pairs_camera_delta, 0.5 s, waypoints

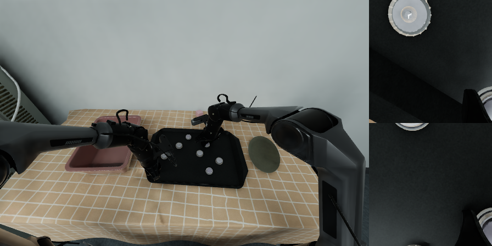R 106 97 655, -7 63 77, 89 -31 34, 32. L -114 181 528, 12 68 73, 48 60 -64, 28. Camera 534, 0 -73 -68

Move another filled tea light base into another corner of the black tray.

R: position x=+6 y=-17 z=-13 rotation rx=+1.0 ry=-0.6 rz=-0.5 grip=-13 | L: position x=+1 y=+18 z=+15 rotation rx=+0.1 ry=+0.0 rz=+0.1 grip=-11
